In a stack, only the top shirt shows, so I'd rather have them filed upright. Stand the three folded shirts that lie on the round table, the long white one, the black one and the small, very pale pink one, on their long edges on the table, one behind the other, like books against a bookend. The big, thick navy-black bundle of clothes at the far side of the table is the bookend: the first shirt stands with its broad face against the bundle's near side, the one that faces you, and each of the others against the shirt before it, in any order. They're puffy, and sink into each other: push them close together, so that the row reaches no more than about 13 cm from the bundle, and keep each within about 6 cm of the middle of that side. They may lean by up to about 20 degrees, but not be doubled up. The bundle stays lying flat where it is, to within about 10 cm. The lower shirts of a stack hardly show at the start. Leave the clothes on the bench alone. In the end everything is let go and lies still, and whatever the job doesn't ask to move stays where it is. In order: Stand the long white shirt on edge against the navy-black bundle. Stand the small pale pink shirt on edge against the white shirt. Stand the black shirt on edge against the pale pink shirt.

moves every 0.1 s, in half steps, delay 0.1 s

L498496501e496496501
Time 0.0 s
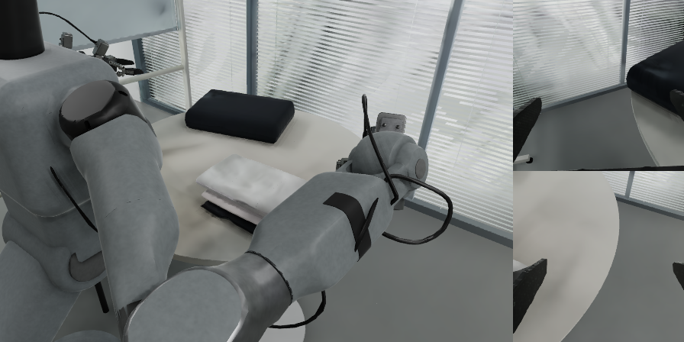C533 R562618426524560577596497472101e483583300 L405616587584527548550499413100e314629471

L490488503502500503500e485486503
L479476505506500508500e470472507
L475458506510500510500e457456512
L475442506511500512500e447440516
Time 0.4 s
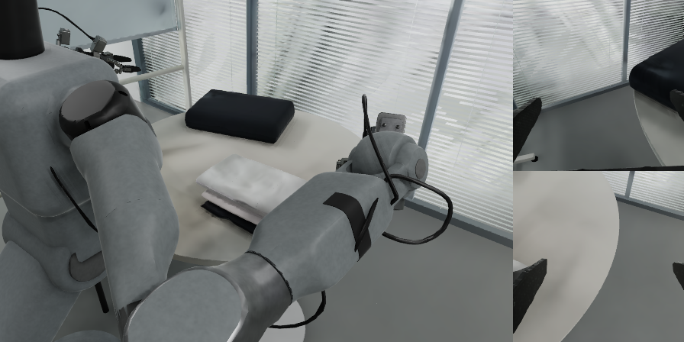C533 R562618426524560577596497472101e483583300 L402611588583528549550504413100e309624473

L482434503513502515500e441424521
L493424497516504518500e438408527
L512416489515508521500e443392534
L535412480515512521500e452378542
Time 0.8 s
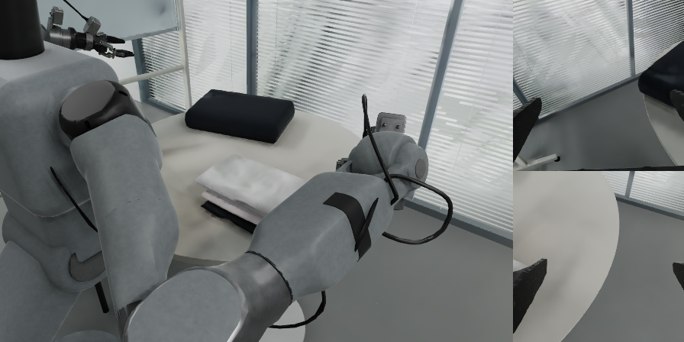C533 R562618426524560577596497472101e483583300 L401596588581533549546518413100e298606479

L561416468516518523500e464366549
L588426454515522524500e478358555
L615438437512526523500e497354561
L639456416509530523500e521354566
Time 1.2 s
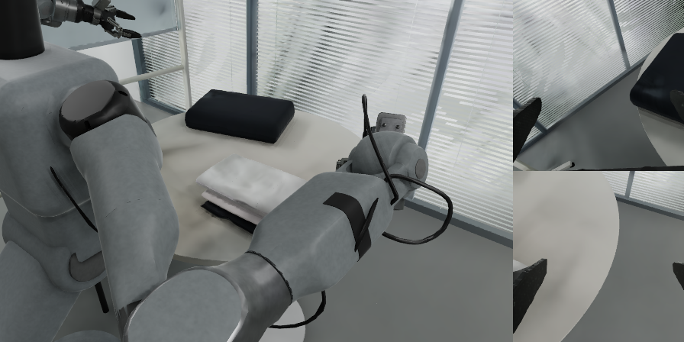C533 R562618426524560577596497472101e483583300 L417579580582540541530532410100e294579489

L656480394505534524500e542358571
L666506372500538524500e564366575
L670528352498538524500e584378575
L664550331495540524500e602394572
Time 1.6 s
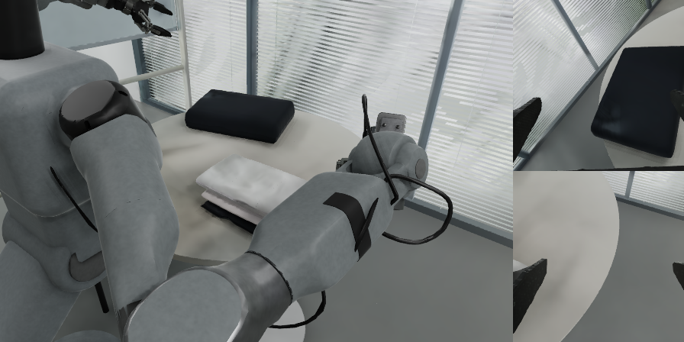C533 R562618426524560577596497472101e483583300 L450577556582553521502535406100e306552504

L650568312491542521500e615412567
L631580299488542521500e623430561
L610586291485540521500e632446555
L586586289482538520500e633462547
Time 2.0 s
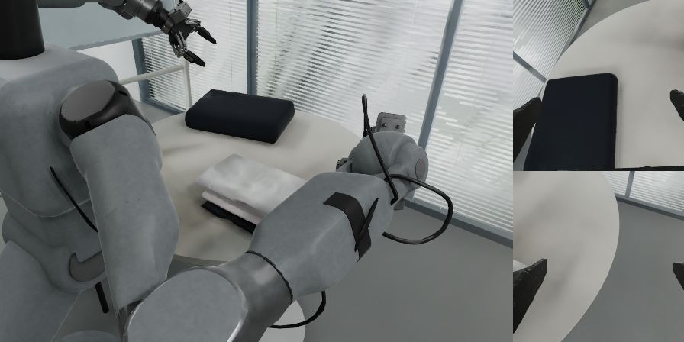C533 R562618426524560577596497472101e483583300 L478592516576565494471525408100e329536516

L563584294482534520500e629478538
L542576306483530517500e620490529
L524566322483528515500e607498521
L510554347485524513500e592504515
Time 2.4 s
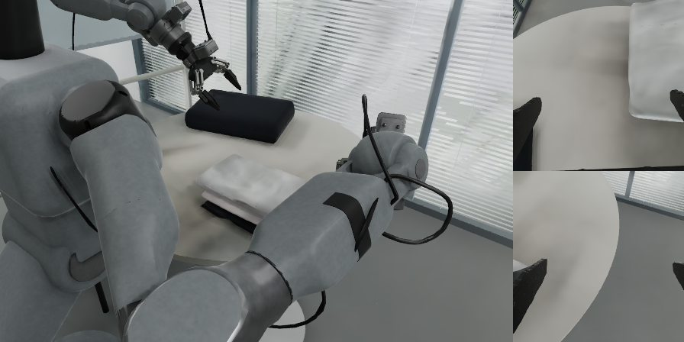C533 R562618426524560577596497472101e483583300 L488607478563571470449509414100e352532522

L503542374488520511500e576508509
L497528408491514509500e554508506
L497516445494508505500e531506502
L499506478e513502501
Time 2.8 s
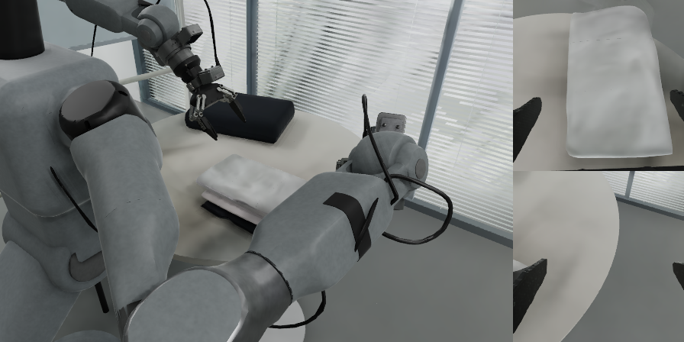C533 R562618426524560577596497472101e483583300 L488613458555573459440500420100e364533524

L501502494
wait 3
R494500509500498500500e504500502
R480498534504488502500e520502510
R459496569507476503500e541502519
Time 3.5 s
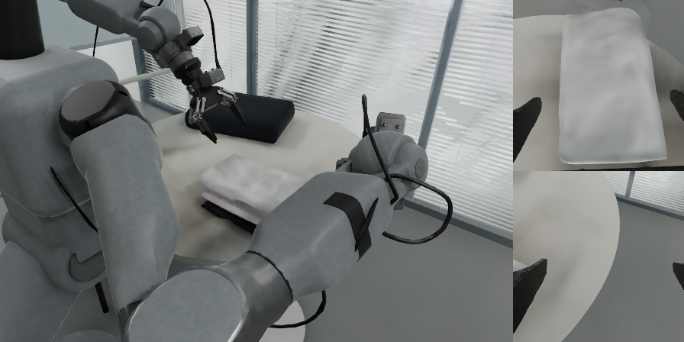C533 R560618428521559578597497476101e486583302 L488613458555573459440500420100e366533524

R439494596510468503500e560498531
R416492613512458503500e572492542
R397492617512450503500e582484552
R387492607508446501500e588472560
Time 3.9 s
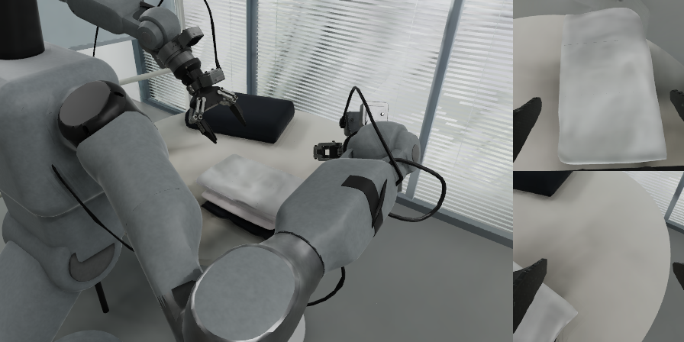C533 R543616450496552585600500505101e499580309 L488613458555573459440500420100e366533524

R379494593504442499500e589454569
R382496569499440496500e586436574
R393504540494444492500e573420573
R412508512490446490500e559406571
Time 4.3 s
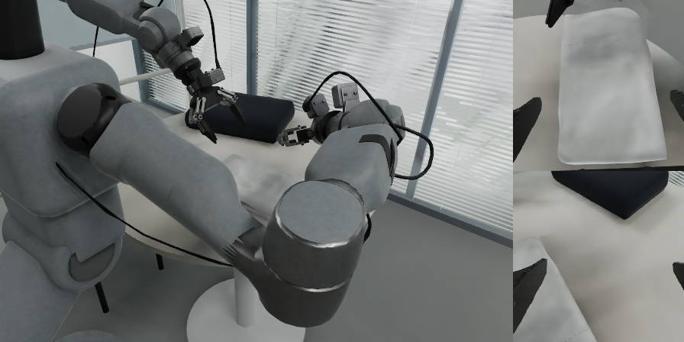C533 R519614465463552577589497546101e515568323 L488613458555573459440500420100e366533524

R432518485485450489500e545394569
R469514461484458485500e525378558
R497510441481464481500e505376548
R519506427479472481500e489382540
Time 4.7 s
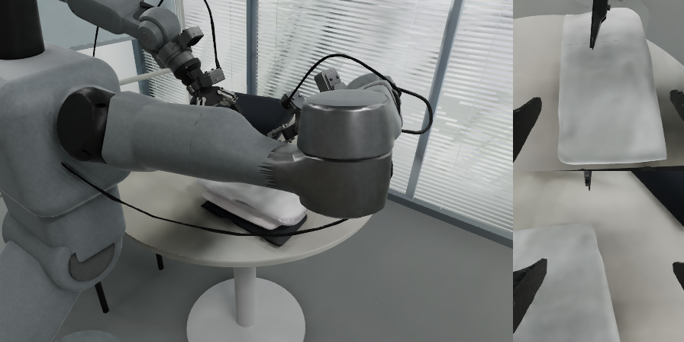C533 R508617458446564554568496573101e521546335 L488613458555573459440500420100e366533524

R536498420480478480500e475390530
R546492417480484480500e466400522
R548486423483490483500e465414516
R543482434487494485500e465432510
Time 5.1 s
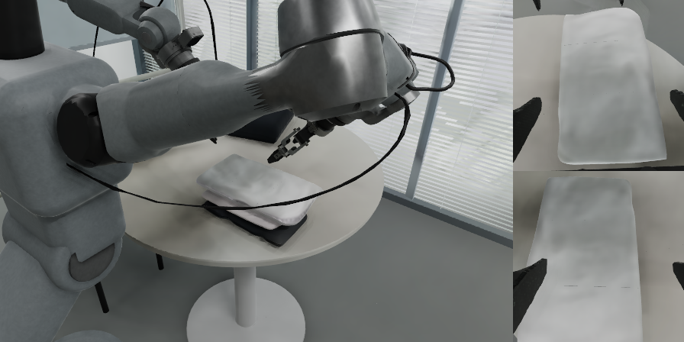C533 R515616442449577537557499582101e516527340 L488613458555573459440500420100e366533524

R536484447490496490500e472450506
R521488468494498495500e482472503
R511496487e493490500
R503498498
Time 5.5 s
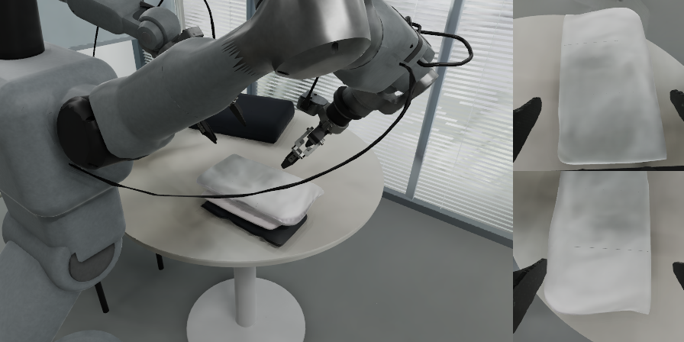C533 R520614435452581532556500583101e512519342 L488613458555573459440500420100e366533524

hold
hold
hold
R485516479500502500460 L485516483504500505460
R471534460500502500460 L470534465506502508460
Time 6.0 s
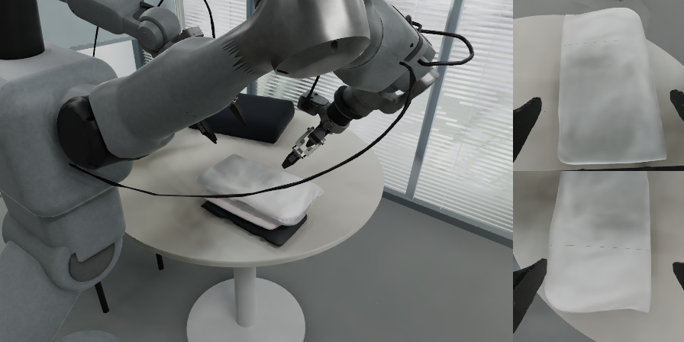C533 R520614433453582532556500583091e511519340 L488614458555573460441500419091e366532524

R467532465500502500460 L469532461505504506460
R467530465500502500475e478488479 L469530464505504506475e523460481
R464534457500502500487e472484478 L465538459507504510487e531450475
R471528464498500501495 L471528474507504507495
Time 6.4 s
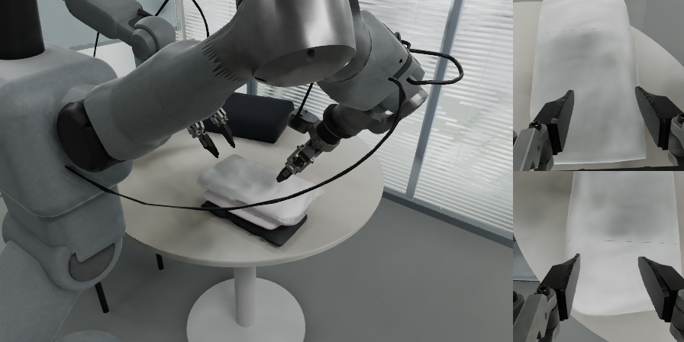C533 R513622424453582533557500582047e507518334 L481622449549578462439500421047e371528522

R472528471 L474528474505504506500
R472534468502502499500 L473536470506502505500e531474485
R472542471 L471544467505504506500e537476483
R480542480 L478544479505504506500
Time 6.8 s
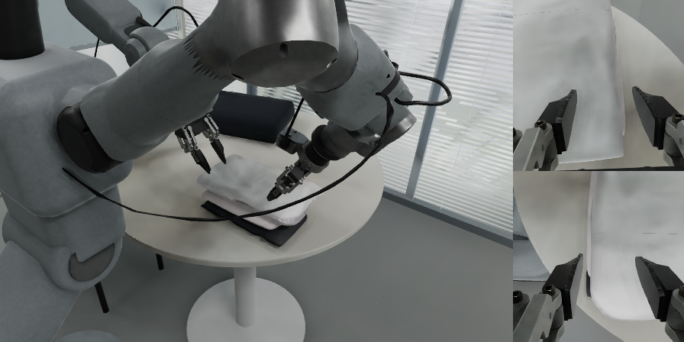C533 R509628419454582533558499581047e505518332 L477628444546581463437500422047e376525520

R490534493 L491536494
R493528497 L494528495
R496516501500500503460 L497516500500500500460
R496506501500500503460 L497506500500500500460
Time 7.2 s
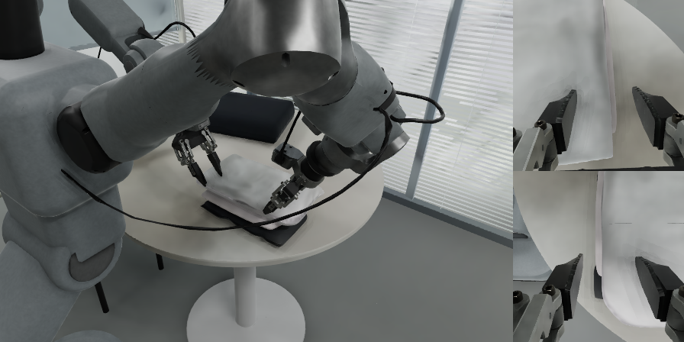C533 R508633418453582534558500581026e505519332 L477633443545581464438500422026e380525519

R496504498500500500465 L494504499500500500464e504492495
R499502498500500500485 L496504498500500500484e504492495
R499502498500500500491 L494502499501500502491
R499502498500500500491 L496502501501500502491
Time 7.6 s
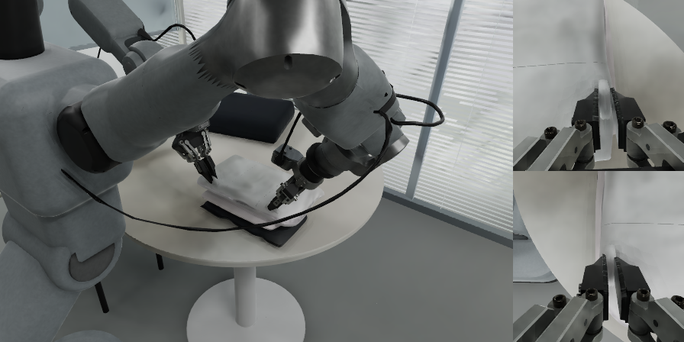C533 R508634418453582534558500581009e506519332 L476633443546581464438500422009e380524519

R499502498500500500491 L497502500501502502491
R504474505 L501476504
R507446510 L505448511500500500491
R521416522502500499491 L520414520
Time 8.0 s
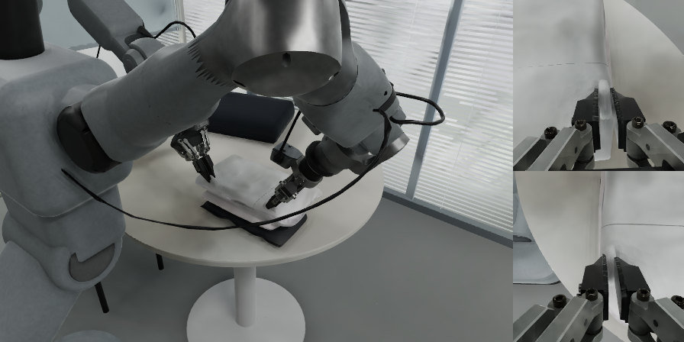C533 R507629419452581533558501581009e505518332 L476630443544582463437499422009e378521517

R527402527503502500491 L526398526499498496491
R538404539 L538396539500498493491e460442465
R542410548 L545402549500498493491e469442461
R549418561503502498491e511474546 L553414563
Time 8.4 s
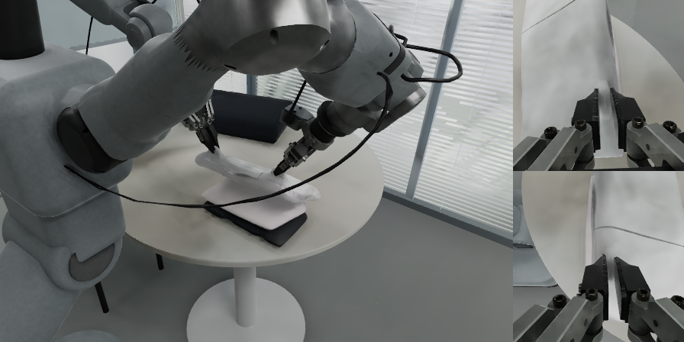C533 R514608427452580535559501580009e503513335 L481610451545581462437499422009e371513512

R553424566e515470558 L558420569
R535458539 L541450547e500476480
R517486513 L522476521e501480484
L504496502
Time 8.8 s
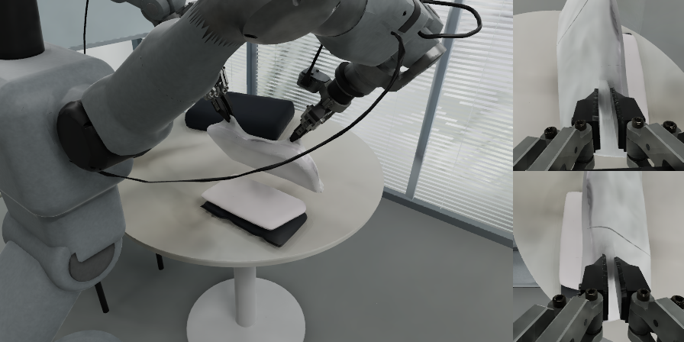C533 R519601433452580535560500580010e504510341 L487602457546581463438500422009e370509509

L502496503
L504494502
L504496502
L504496502
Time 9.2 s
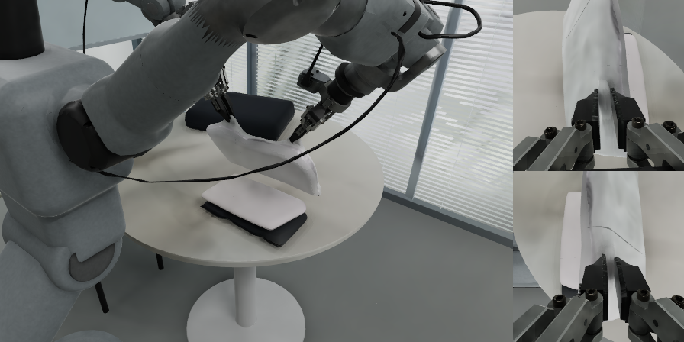C533 R519601433452580535560500580010e504510341 L487602458546581463438500422009e370508509

hold
hold
hold
hold
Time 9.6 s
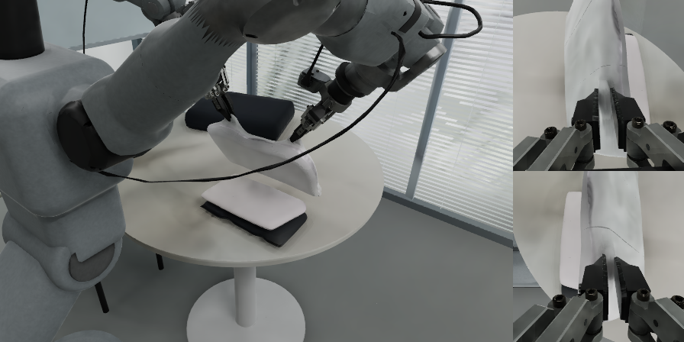C533 R519601433452580536560500580010e504510341 L487601458547581463438500421009e370508509

hold
hold
hold
hold
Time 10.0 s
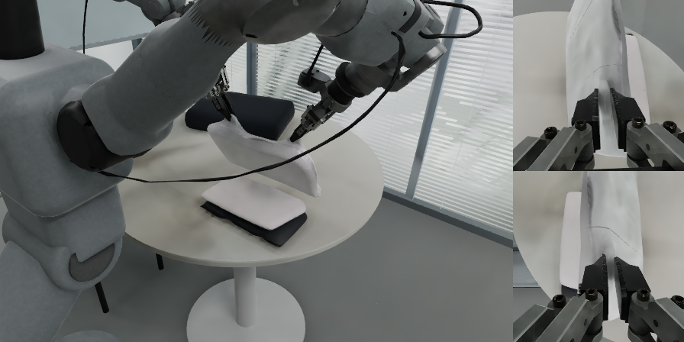C533 R519601433452580536560500580010e504510341 L488601458547581463438500421009e370508509

hold
hold
hold
hold
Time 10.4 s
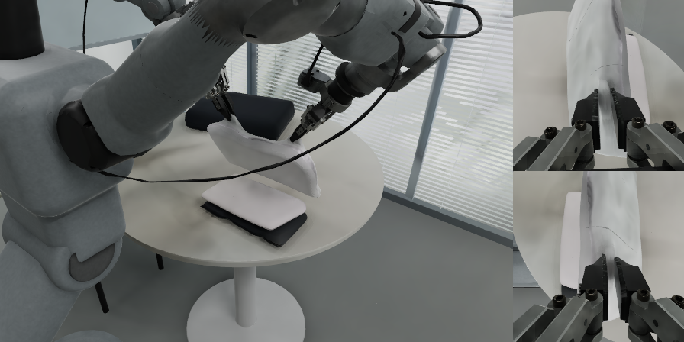C533 R519601433452580536560500580010e504510341 L488601458547581463438500421009e370508509

hold
hold
hold
hold
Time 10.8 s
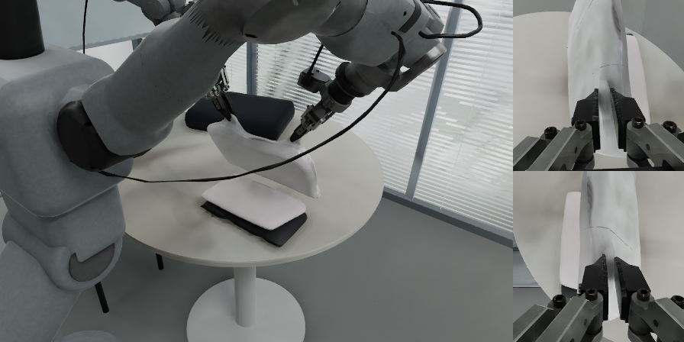C533 R519601433452580536560500580010e505510341 L488601458547581463438500421009e369508509

hold
hold
R492500530501498502491 L489500525500496500491
R483500559503494500491 L478500551502492499491
R484502546 L480502544502494499491
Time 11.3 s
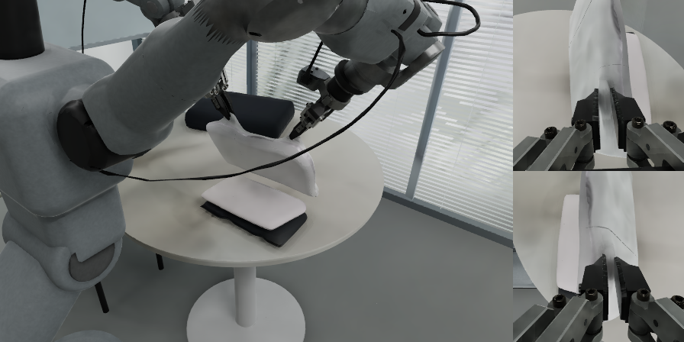C533 R518601439452580536558499581010e506510344 L486601463548580465440501420009e367508509

R484504546500496500491 L479504540500494500491e472484486
R482504560500496500491e511482559 L473504552502494499491e465482483
R477504571502492499491e511480569 L470502564502492499491
R478506568502492499491 L471502563502492499491
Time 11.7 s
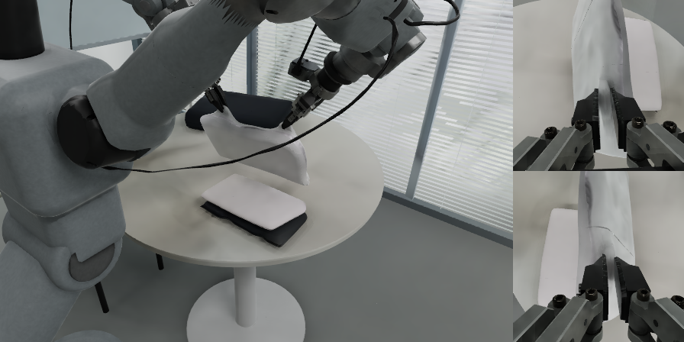C533 R514601452451580534554497584010e509507356 L481601474550580468444502417009e358507507

R478506568500494500491 L473504562502492499491
R479506567500494500491 L473502559502492499491e464498491
R479508570502492499491 L473504562502490499491e467496489
R480510571502494499491 L473506564503490500491
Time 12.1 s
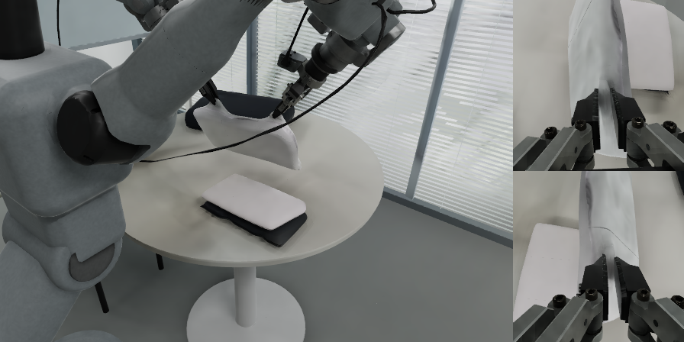C533 R510601464450580533550496586010e511506367 L476602484552580471448503415009e351508507

R479510570502494499491 L474506563502492499491
R481512569503494500491 L474508563502492499491
R479514570503492500491 L474510563502492499491
R481516569500494500491 L476512562502492499491
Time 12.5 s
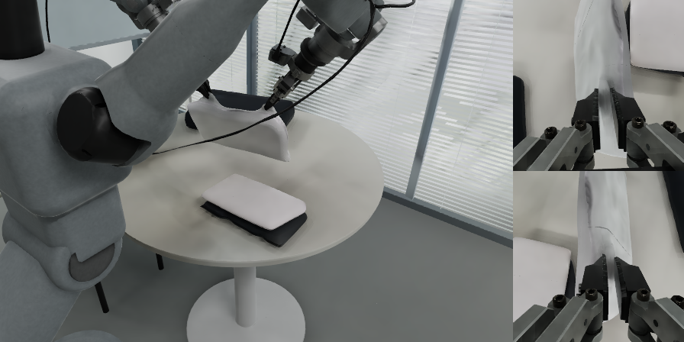C533 R505603478449580531546495589010e512506380 L470603497554580475452505412009e345510507

R482516570502494499491 L476514562502490499491
R482518570502494499491 L474516563502490499491
R481520569503494500491 L475516560502492499491
R481520569503494500491 L475518560502492499491
